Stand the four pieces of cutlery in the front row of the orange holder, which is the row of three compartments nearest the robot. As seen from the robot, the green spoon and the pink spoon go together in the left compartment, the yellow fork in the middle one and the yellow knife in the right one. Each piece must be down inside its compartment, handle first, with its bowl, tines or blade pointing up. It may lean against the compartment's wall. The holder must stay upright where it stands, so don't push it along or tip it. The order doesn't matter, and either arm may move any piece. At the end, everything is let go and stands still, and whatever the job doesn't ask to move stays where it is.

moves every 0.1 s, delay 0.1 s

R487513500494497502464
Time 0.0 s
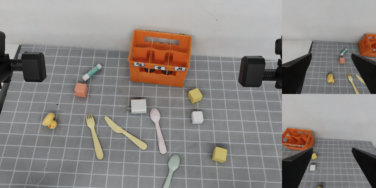C562 R579635339501564577600500499086 L428637345499564577600502500086

R474526499489495503464
R460542498482492504478
R452550497479491504500
R448554497477491503506
R448553497477492501500
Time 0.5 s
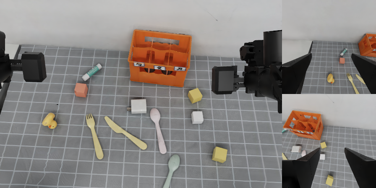C562 R563653338489581558599507509050 L428637345499564577600502500086

R449553496477493499500
R449552496478494498500
R449552496478495496500
R449552497478496494500
R449552497479497492500
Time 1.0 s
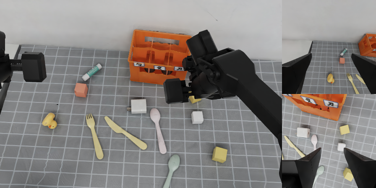C562 R537680337487597520598510516049 L428637345499564577600502500086

R450551496480497491500
R458542497484498491500
R467533497487498492500
R484517499493500496500
R495504499
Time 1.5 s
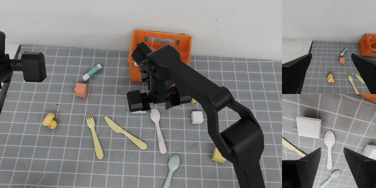C562 R517701336500600490598501518049 L428637345499564577600502500086

hold
hold
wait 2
R500511497496495499500
R500523494492491497500
R500526495494492497500
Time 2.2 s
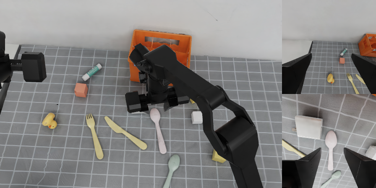C562 R516704335501599487598501520049 L428637345499564577600502500086

R499523497497496499500
R499514499
R500509500
R500504500500500500460
R500502501500500500460
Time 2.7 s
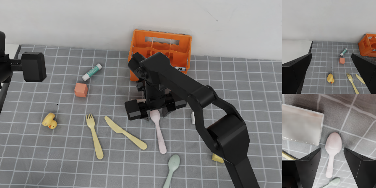C562 R516712334503598482597501526042 L428637345499564577600502500086

R500499500500499500466
R500495500500499500472
R500485500500499500472
R500475500501500500472
R500482500
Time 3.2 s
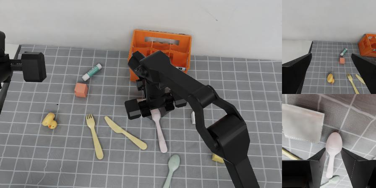C562 R516709334503598482597501526029 L428637345499564577600502500086

R500493500
hold
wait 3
R500485502504499501490
R499468504509498503490
R494449517519497506490
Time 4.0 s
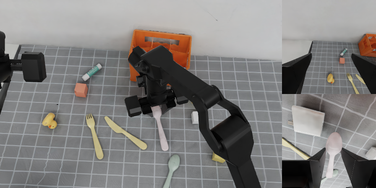C562 R517702334503599485596501527029 L428637345499564577600502500086

R491440527526496509490
R490438535531497510490
R489440538532499510490
R489442541532501510490
R488442542532502510490
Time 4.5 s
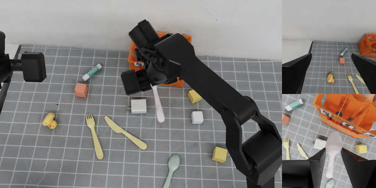C562 R512674350490594533595500531029 L428637345499564577600502500086

R486443543532503511490
R487444545532504511490
R487449548531506511490
R486455550530507511490
R488480541522506509490
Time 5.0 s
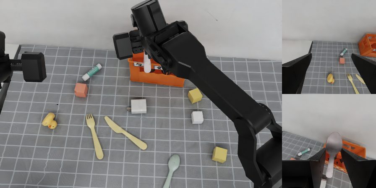C562 R506648375481560578597500524029 L428637345499564577600502500086

R490503532514505506490
R494537517506502503490
R496557505
R498563500
R497560499
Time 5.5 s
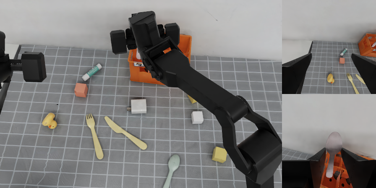C562 R503662386482544588598502519029 L428637345499564577600502500086

R498542499
R499528499
R500512500500500500520
R499504500501500500520
R499500500501500500519
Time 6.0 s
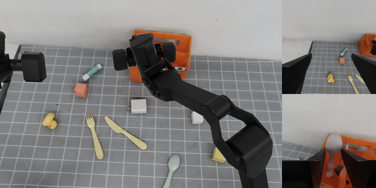C562 R503678385482544588598502520038 L428637345499564577600502500086

hold
hold
hold
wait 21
R503494487499499500500
R505485474500497500500
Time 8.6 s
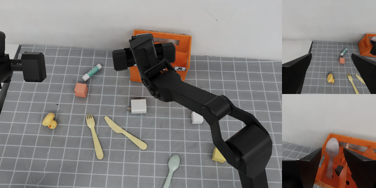C562 R503678384482544588598502520047 L428637345499564577600502500086

R512488455493497501500
R517496443486496502500
R520510438477498504500
R521522439472500504500
R522527440469504503500
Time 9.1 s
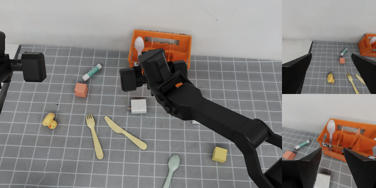C562 R509676359476561575597511522047 L428637345499564577600502500086

R522528440468505502500
R523529440467508501500
R523529439467510501500
R522528439468512499500
R523527439468514498500
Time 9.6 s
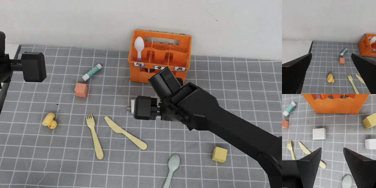C562 R519689327481592535598521498047 L428637345499564577600502500086

R523527439468516495500
R523527438468517493500
R518521449474514493500
R515517460480512494500
R507509479489506497500
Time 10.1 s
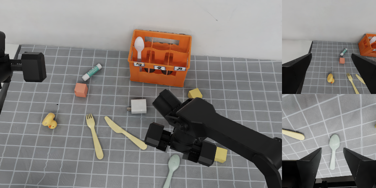C562 R529700298491599489594505465047 L428637345499564577600502500086

R503503494496502499500
hold
hold
hold
hold
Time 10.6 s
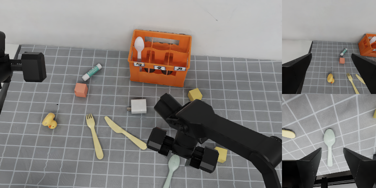C562 R530701295492598483592501461047 L428637345499564577600502500086

R499512502501499500500
R498523505501498500500
R498526505
R499523502
R500515501
R500509501
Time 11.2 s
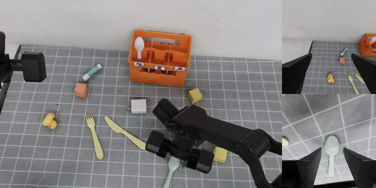C562 R529711296492598484593502463047 L428637345499564577600502500086

R500504501500499500460
R501502500500499500460
R500498501500500500468
R501495500500500499472
R500484500500500500472
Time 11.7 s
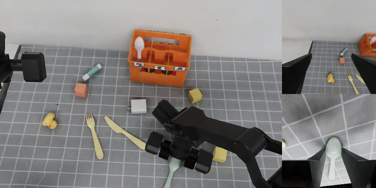C562 R529712296492598484593502464029 L428637345499564577600502500086

R501476500500500500472
R500482501
R500494500
hold
hold
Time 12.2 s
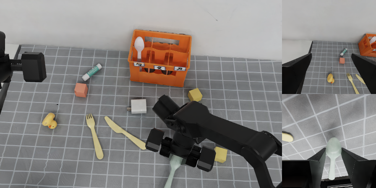C562 R529706296492598483593501464029 L428637345499564577600502500086

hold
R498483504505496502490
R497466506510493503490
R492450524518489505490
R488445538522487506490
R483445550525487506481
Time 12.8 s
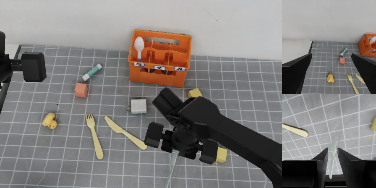C562 R527692303489599499596511475009 L428637345499564577600502500086

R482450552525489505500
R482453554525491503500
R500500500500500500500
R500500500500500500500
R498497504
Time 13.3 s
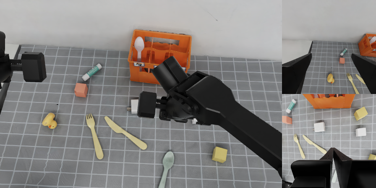C562 R522676320483595524598519493000 L428637345499564577600502500086

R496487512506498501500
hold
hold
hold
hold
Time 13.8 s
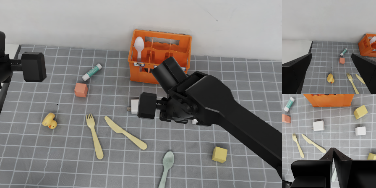C562 R522675322483595527598520495000 L428637345499564577600502500086

R502510492495502499540
R503521484490504499540
R505534473484506497540
R507542466479508496520
R508545463478510495500
R508545463478511494500
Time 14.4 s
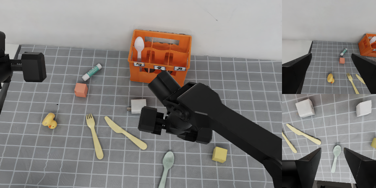C562 R524688310487599505597513481049 L428637345499564577600502500086

R507536470482508494500
R505527477487506495500
R503513489494503498500
R501504496
hold
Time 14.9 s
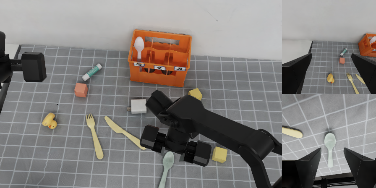C562 R526701298494598484595501468049 L428637345499564577600502500086

hold
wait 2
R498511499500499500500
R497523498500498500500
R498527499
R499523500
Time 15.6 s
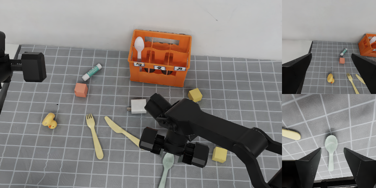C562 R525707298493599484595501469049 L428637345499564577600502500086

R500515500
R501509499
R500504500500499500460
R500503500500499500460
R500498500500500500465
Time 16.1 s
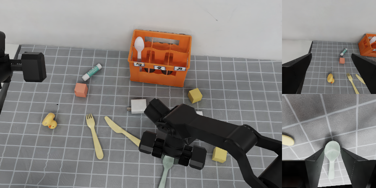C562 R525712298493599484595502470032 L428637345499564577600502500086

R501496499499500499472
R501486499499500499472
R501475500500500500472
R500482499
R500495500
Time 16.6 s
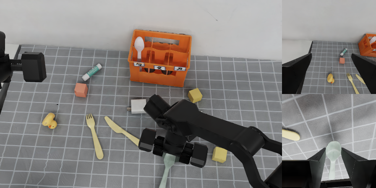C562 R525706298494598484595501470029 L428637345499564577600502500086

hold
hold
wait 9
R499483503505497502490
R498466506509494504490
R493451523517491506490
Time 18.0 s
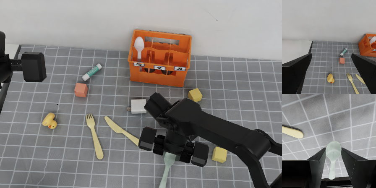C562 R524702299492599488596504472029 L428637345499564577600502500086

R490446538522490507490
R486446549525490507490
R485451552525492506490
R485454555525493504490
R485454556525494503490
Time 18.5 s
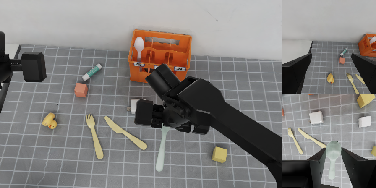C562 R519678320483596523598519493029 L428637345499564577600502500086

R486455557525495502490
R485455556525496501490
R485456556524497500490
R485456556524498500490
R485461559523499499490
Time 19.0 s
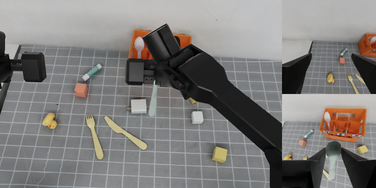C562 R513656349479578559598519510029 L428637345499564577600502500086

R485463561523501499490
R484471563520502499490
R483477564519503499490
R486498552514503499490
R489517539509503499490
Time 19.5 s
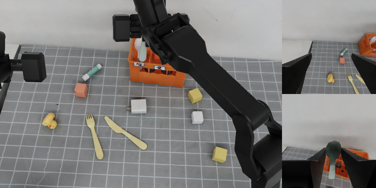C562 R506643381482553583598512514029 L428637345499564577600502500086

R494545517503501499490
R499561501
R502566494
R502562494
R502542496
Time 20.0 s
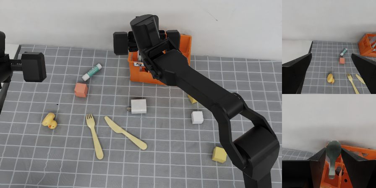C562 R505668386484549585599510513029 L428637345499564577600502500086

R501529496
R500513498501499500520
R500505500501499500520
R500501500500500500519
hold
